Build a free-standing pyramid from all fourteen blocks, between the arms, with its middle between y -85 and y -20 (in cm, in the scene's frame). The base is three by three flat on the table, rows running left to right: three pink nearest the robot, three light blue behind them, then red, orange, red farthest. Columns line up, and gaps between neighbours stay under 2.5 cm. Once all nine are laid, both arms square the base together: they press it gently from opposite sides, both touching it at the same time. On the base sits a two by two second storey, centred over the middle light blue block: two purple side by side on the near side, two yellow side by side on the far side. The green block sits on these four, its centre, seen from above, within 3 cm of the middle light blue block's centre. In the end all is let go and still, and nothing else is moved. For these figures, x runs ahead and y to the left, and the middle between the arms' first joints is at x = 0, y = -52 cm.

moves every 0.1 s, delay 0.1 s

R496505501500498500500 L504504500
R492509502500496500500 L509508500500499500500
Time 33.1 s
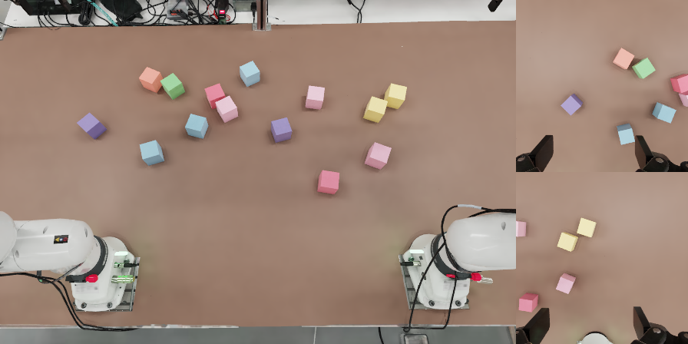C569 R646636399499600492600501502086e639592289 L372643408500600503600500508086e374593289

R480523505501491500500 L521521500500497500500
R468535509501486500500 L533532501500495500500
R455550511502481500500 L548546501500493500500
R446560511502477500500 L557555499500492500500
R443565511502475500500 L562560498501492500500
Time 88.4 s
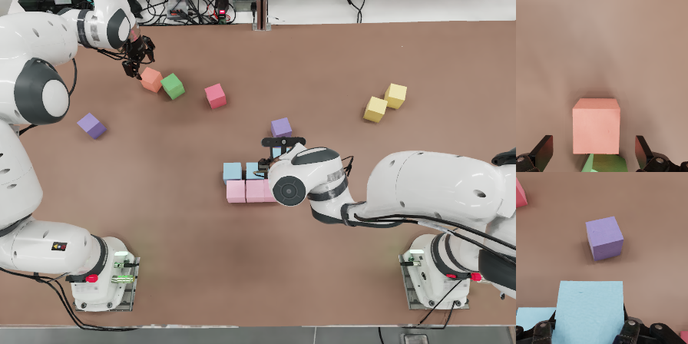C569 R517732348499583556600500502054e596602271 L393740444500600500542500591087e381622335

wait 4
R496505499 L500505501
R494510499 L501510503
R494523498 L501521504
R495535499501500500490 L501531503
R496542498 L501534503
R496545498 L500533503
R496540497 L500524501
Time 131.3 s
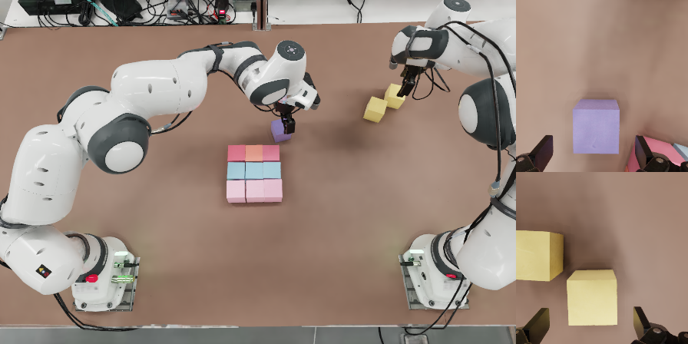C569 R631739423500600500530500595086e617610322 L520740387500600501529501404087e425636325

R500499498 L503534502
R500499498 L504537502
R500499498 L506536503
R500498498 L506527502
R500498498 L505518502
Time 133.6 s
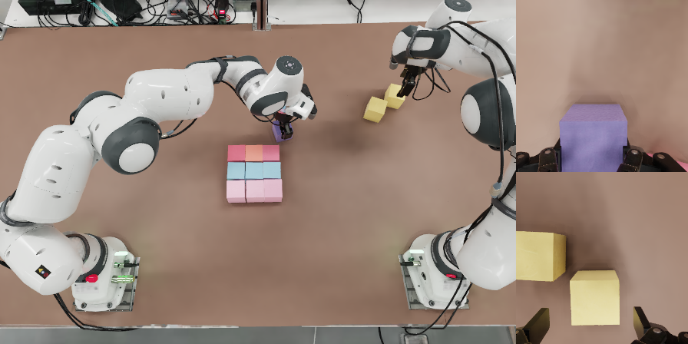C569 R631739423500600500530500595086e617609322 L520754387500600500528500404054e427641326

L495451497
L493436489499501500490
L490427480
L483433459497504502490
L476443440496507502490
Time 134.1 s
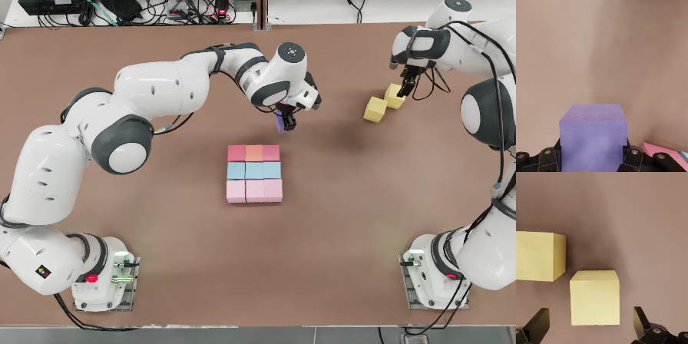C569 R631739423500600500530500595086e617609322 L522739388501600503527503404054e425635324

L466461418496510502490
L458474403496512502490
L452485397496513502490
L448491396497513502490
L448496407498512501490
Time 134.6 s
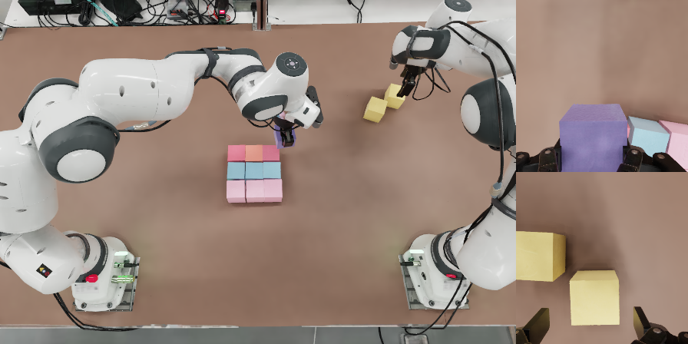C569 R631739423500600500530500595086e617609322 L519727363501600502515502401054e417617314

L451499418498511501490
L456502436498508501490
L461505449498507501490
L469505466498505501490
L474504477498503500490
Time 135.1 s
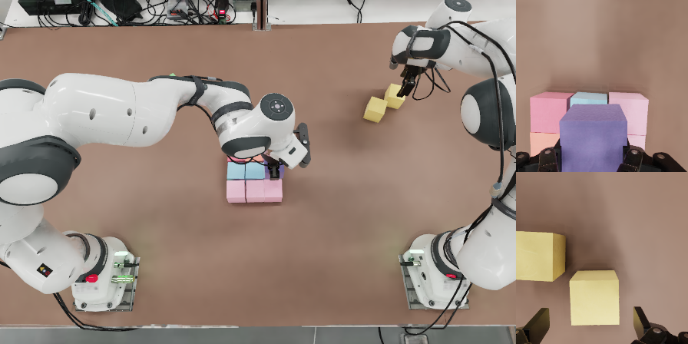C569 R631739423500600500530500595086e617609322 L511728340500600502505502400054e410606304

L479500486
L482497489
L483495490
L484494490
L484494489
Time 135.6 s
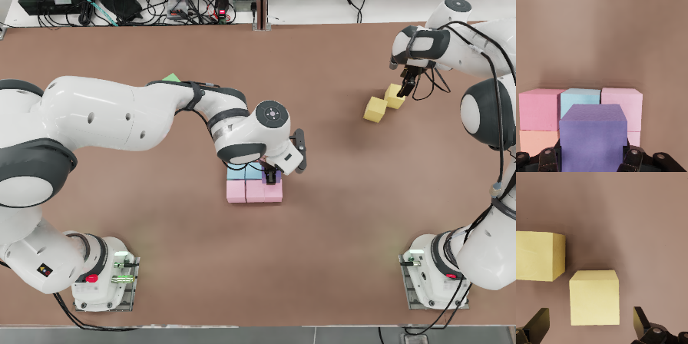C569 R631739423500600500530500595086e617609322 L508730337501600502503502400054e409605302

L484494489
L484495491
L486497493
L491499496
L496500497
